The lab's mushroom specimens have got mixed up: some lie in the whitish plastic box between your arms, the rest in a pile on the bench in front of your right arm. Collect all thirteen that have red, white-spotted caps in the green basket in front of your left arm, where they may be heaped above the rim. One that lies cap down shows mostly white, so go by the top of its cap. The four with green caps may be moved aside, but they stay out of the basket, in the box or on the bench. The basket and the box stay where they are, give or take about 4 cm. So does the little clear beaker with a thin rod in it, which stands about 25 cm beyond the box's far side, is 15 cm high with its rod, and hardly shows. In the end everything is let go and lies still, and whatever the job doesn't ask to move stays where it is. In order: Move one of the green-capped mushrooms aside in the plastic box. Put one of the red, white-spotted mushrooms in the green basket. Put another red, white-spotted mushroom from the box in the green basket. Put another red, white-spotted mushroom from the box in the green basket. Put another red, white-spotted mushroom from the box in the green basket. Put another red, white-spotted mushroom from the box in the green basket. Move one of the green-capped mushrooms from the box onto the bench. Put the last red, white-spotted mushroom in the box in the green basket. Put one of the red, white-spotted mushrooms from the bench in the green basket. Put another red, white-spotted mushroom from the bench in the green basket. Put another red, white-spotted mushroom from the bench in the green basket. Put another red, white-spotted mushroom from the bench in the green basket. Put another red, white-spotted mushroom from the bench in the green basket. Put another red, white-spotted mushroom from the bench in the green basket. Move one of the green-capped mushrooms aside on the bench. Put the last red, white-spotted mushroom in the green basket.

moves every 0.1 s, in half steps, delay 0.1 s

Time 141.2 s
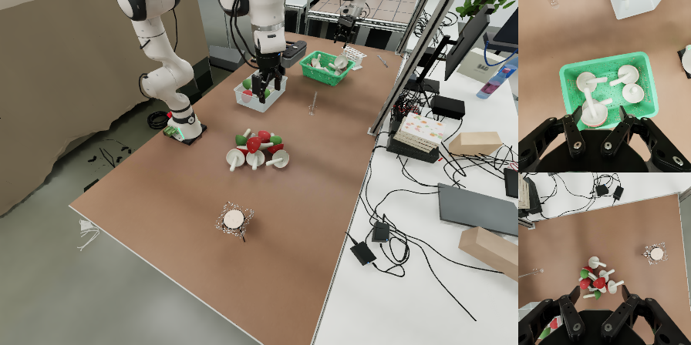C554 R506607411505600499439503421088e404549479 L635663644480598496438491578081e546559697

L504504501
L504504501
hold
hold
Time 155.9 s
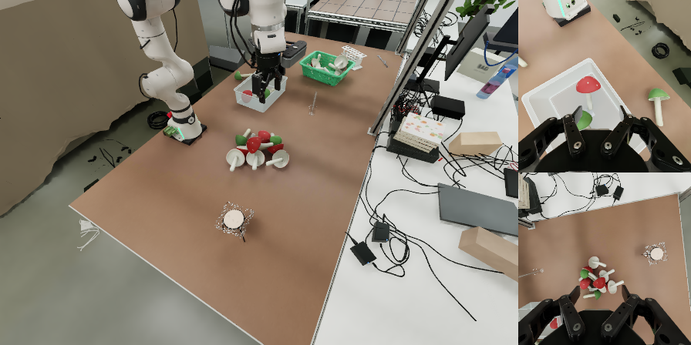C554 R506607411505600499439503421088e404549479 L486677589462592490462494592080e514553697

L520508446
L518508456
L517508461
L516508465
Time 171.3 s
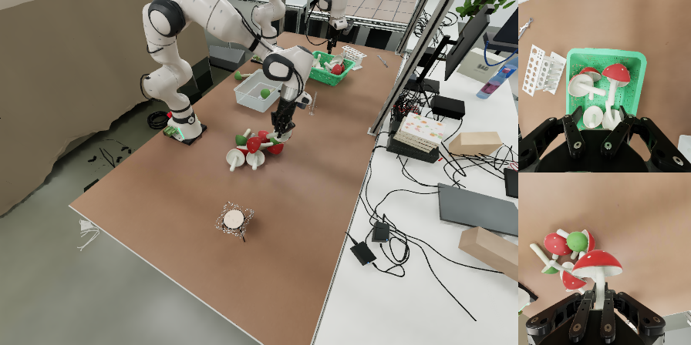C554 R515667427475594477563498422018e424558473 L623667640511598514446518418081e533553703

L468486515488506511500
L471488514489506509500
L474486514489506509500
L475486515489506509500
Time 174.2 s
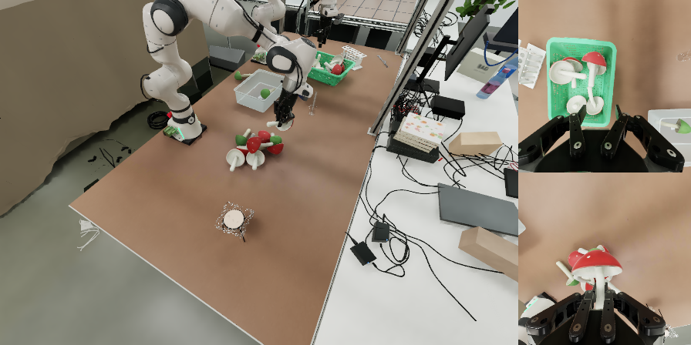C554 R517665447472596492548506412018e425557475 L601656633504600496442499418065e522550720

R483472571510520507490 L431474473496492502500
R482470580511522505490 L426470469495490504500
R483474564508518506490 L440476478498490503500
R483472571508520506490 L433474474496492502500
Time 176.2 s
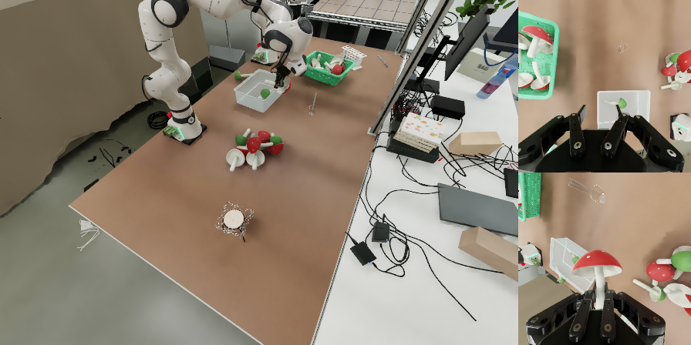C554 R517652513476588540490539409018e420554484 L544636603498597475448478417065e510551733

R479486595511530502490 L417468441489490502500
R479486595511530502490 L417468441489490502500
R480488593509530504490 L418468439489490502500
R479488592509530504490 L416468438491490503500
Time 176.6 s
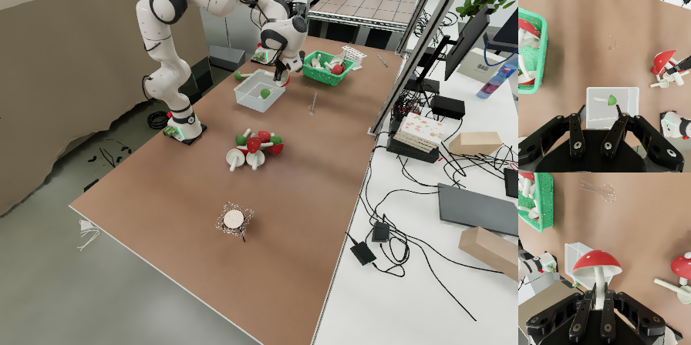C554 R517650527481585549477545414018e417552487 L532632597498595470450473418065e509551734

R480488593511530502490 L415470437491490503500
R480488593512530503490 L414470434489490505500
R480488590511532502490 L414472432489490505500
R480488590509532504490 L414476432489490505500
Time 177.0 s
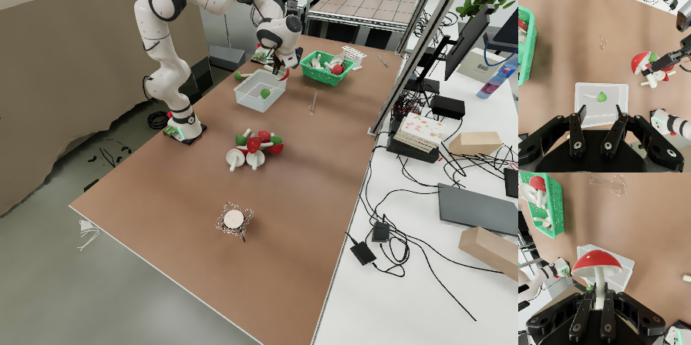C554 R517648542487580558465551421018e414551490 L520627591498593465452468419065e507551733

R479490587509532504490 L415476430489490505500
R479490587509530504490 L425480437492490504500
R481490581509528504490 L436484445494492505500
R482494558506522502490 L457488454497492505500
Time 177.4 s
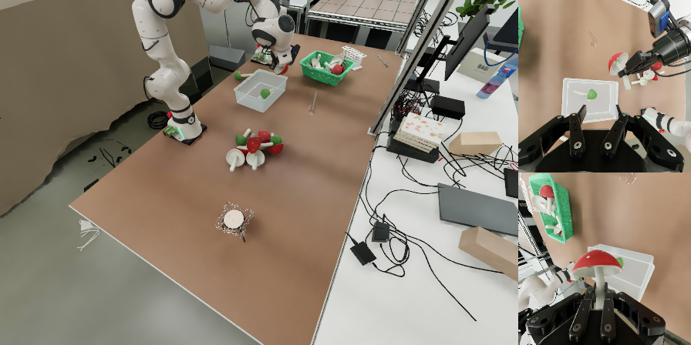C554 R517646556494576564455555430018e412551493 L509624585497592460453464419065e507551731

R482494548505520503490 L474494463498494503500
R483496539505520503490 L484496470499494502500
R484496538505518503490 L488498475499494502500
R485496533503516502490 L489498478499494502500
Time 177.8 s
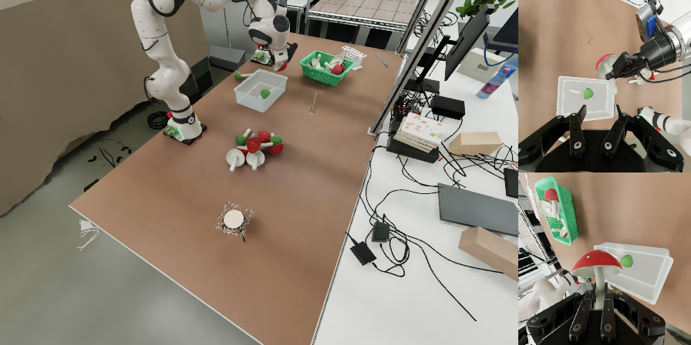C554 R516646564498574568449557436018e410550495 L508624583497591460454463419065e507550729

R485496526502514501490 L489498478499494502500
R484496520502512501490 L489498478499494502500
R483496518502510501490 L492498480
R484498516502510501490 L496500485
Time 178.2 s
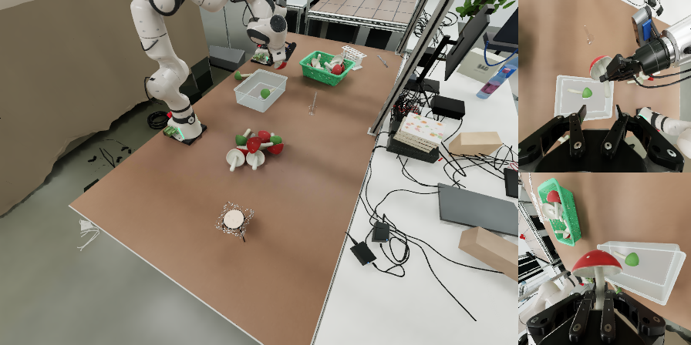C554 R516645568501572569446559439018e409550496 L506624581496591459456462419065e507550728

R484498516501510503490 L501500491
R485498519501510503490 L502500497
R484498513499510502490
R484498509499508502490 L502498504
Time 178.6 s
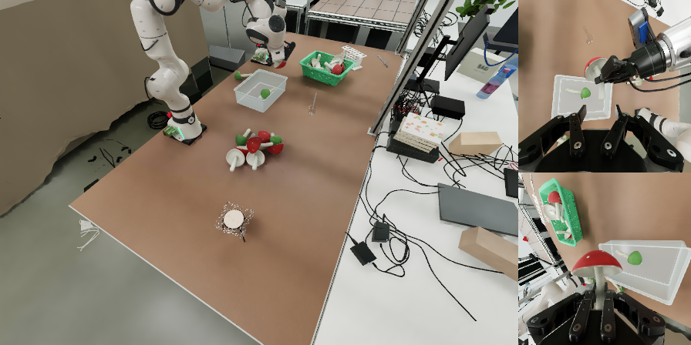C554 R516645571502571570444559442018e409550496 L506624580497591459457462418065e507550726

R484500502499506502490 L502498504
R486500500 L502500504
R485500497 L502500504
R487500498 L502500504
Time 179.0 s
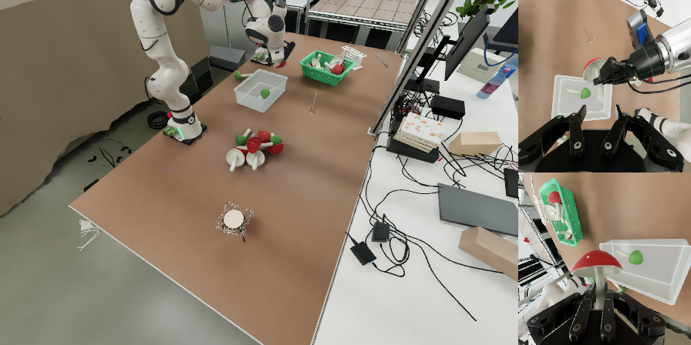C554 R516645571502571570444559442018e409550496 L506624580497591459457462418065e507550726

R487498498 L502500504
R489498498 L502500504
R494498498 L502500504
L502500504
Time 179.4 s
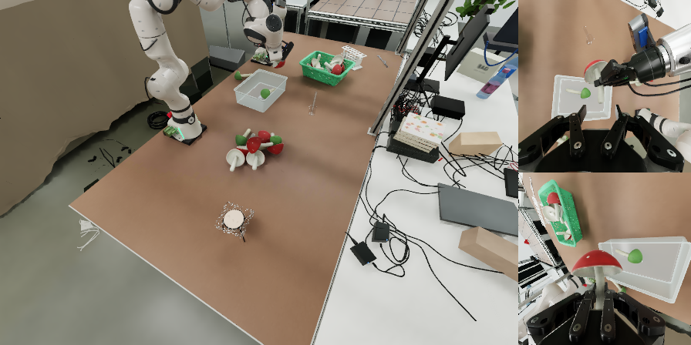C554 R514645571503572570442558443018e407550497 L506624580497591459457462418065e507550726

L502500504
L502500504
L502500504
L502500504
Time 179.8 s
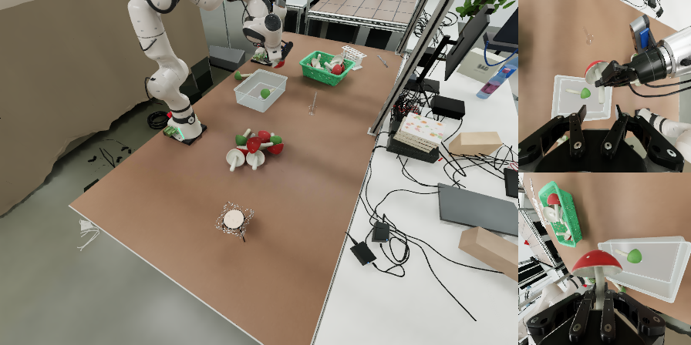C554 R514645571504572569442558443018e406549497 L506623580497591459457462418065e507550726

L502502504
L499502504
L499504504
hold
hold
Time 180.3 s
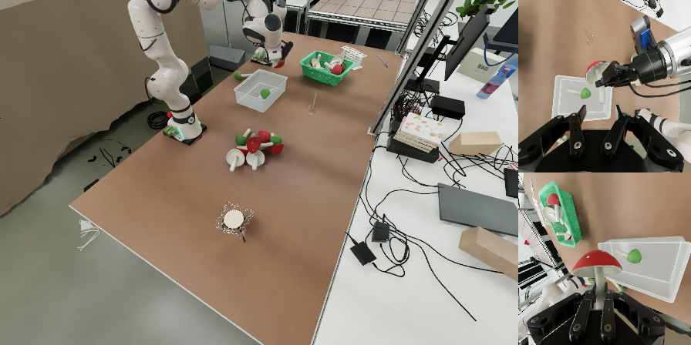C554 R514645571504572569442558443018e406549497 L506624580497591459457462418065e507550727

hold
hold
hold
hold
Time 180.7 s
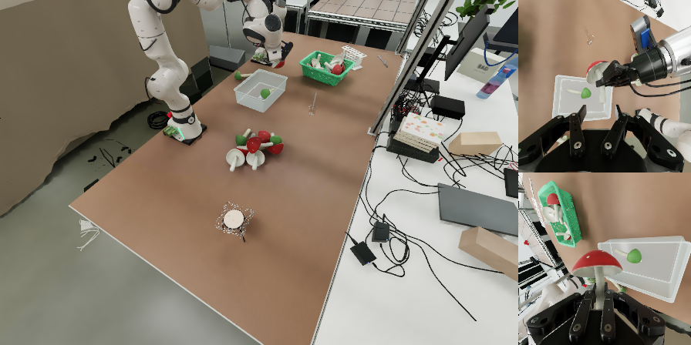C554 R514645571503572569442558443018e406549497 L506624580497591459457462418065e507550727

R502496501
R503496502
R502496501
hold
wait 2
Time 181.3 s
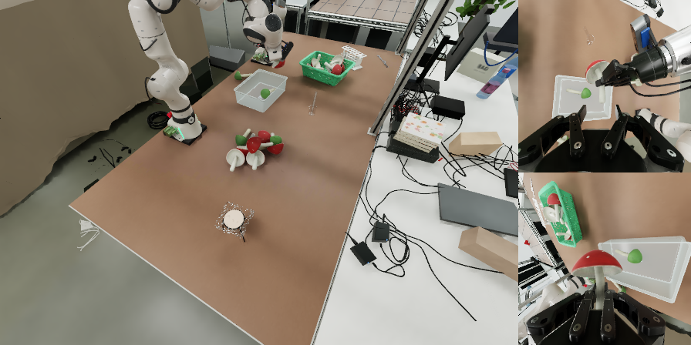C554 R514645571504572570442558443018e406549497 L506624580497591459457462418065e507550727

hold
L499512494500500500487
R498500499 L500526490500502500487
L496546481500502500490
L496564471
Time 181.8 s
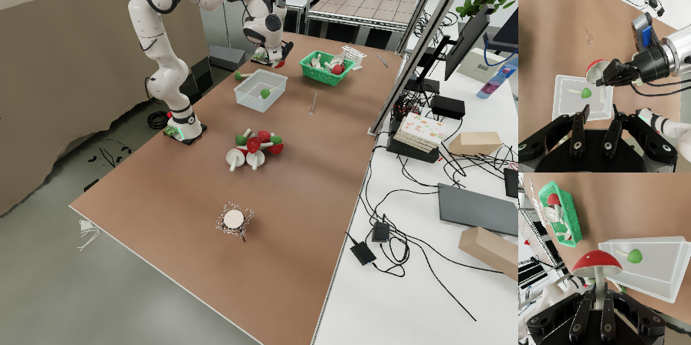C554 R514645571504572570442558443018e406549497 L506626580498591459456462418052e507550726

L495570465498504499500
L496570463
L498562464
L499556466
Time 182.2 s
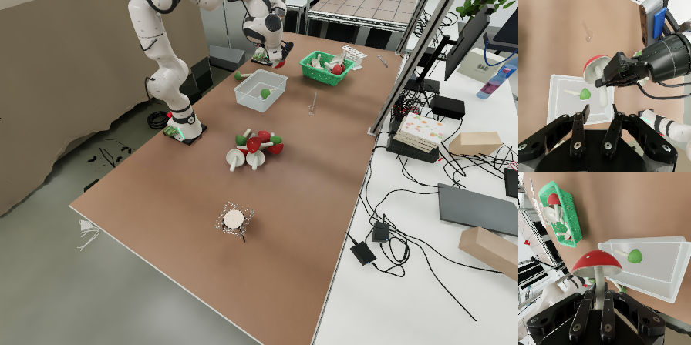C554 R514645571504572570442558443018e406549497 L505635577497591459455462419052e508550721

L501550467
L500546468
L498532474500500500460
L499520480500500500460
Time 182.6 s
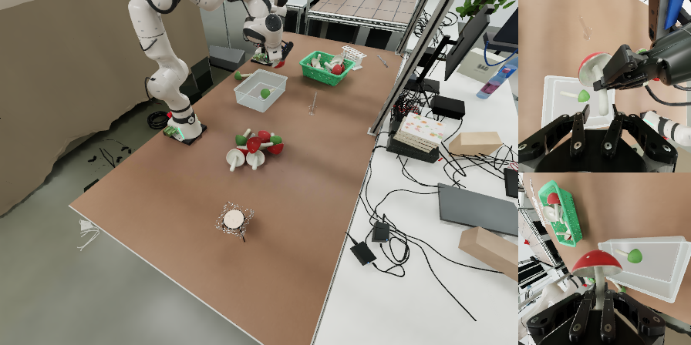C554 R514645571503572570442558443018e406549497 L505642574497591459454463419049e509550716

L498510484500500500460
L498504484500500500462
L501506491500498500471
R498500496 L503512495503498499480
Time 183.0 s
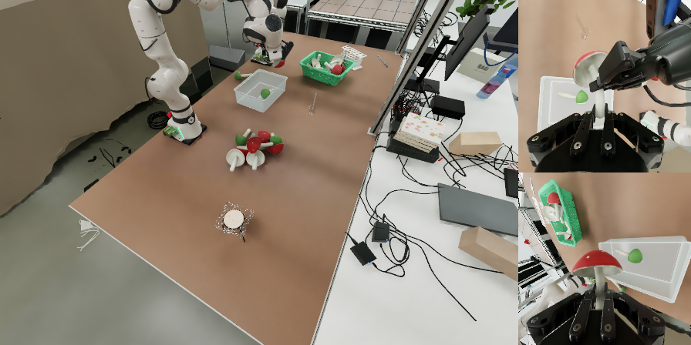C554 R514645571503571570442558443018e407549497 L504642573497591458454462420020e509550714

R498500496498502499531 L503510495503498499480
R498500499498502499531 L503510495503498499480
R498500499498502499530 L502510497
R497500501498502499521 L498502496
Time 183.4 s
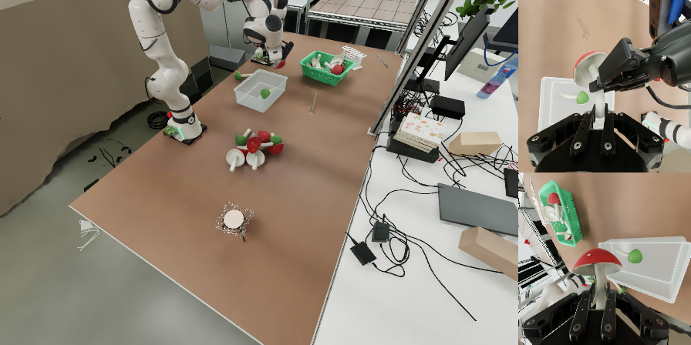C554 R514645571503571570442559443037e406549497 L506644573498591460454463419020e510550713

R497484483498502499512 L493490496
R495468468 L493484496
R492454444497500501531 L503486507
R488448424497500501531 L515492520502500501490
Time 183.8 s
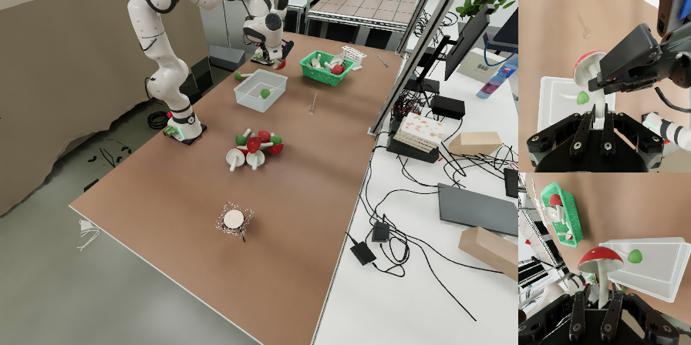C554 R515641569504571570443559443052e404549497 L506644572498591459455463419020e510550713

R488460432497498501528 L518496524
R486482425491490499519 L536498544504500501490
R481502417485482497510 L551500564507502500490
R480520409482478495500 L563502582509502501490
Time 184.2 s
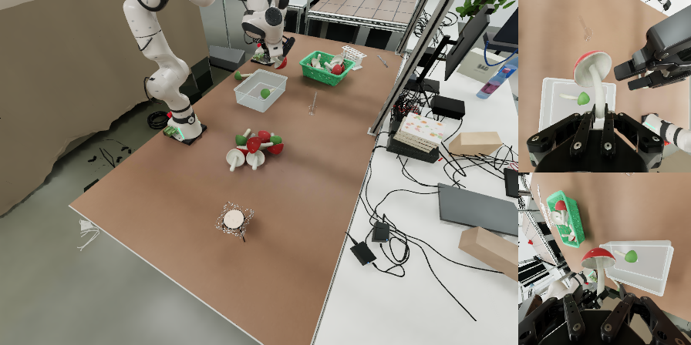C554 R514636558503572569445558441080e400548497 L509644574499592461456464418020e510550714

R481526403482476495500 L569502590509504501490
R484530402482474495500 L570502596509504501490
R484530402482474495500 L566502598509506501490
R483530404482474495500 L565504597509506501490
